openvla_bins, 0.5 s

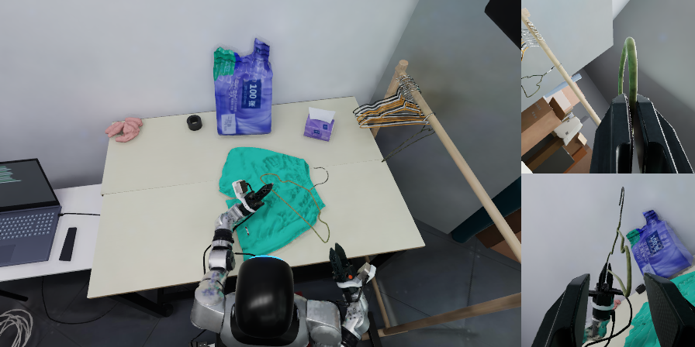R 222 227 892, -37 -93 6, 51 -15 85, 40. L 31 40 968, 67 -64 -37, -39 12 -91, 3. Camera 1058, 0 -53 -85

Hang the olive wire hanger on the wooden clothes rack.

130 126 129 128 122 133 124 127 128 126 130 134 126 0
